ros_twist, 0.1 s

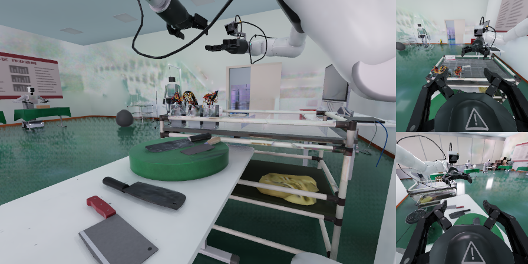R 355 -56 535, 17 98 -12, 98 -18 -3, 99. L 367 59 547, 19 -97 -13, -98 -19 2, 99. Camera -98 709 306, 57 -80 -19, -82 -58 -2

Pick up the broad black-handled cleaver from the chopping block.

right_twist: {linear: {x: -0.003, y: -0.005, z: -0.080}, angular: {x: -0.21, y: 0.02, z: 0.00}}
right_gripper: {position: 0.061}
left_twist: {linear: {x: 0.036, y: 0.072, z: -0.095}, angular: {x: 0.41, y: -0.31, z: -0.09}}
left_gripper: {position: 0.060}
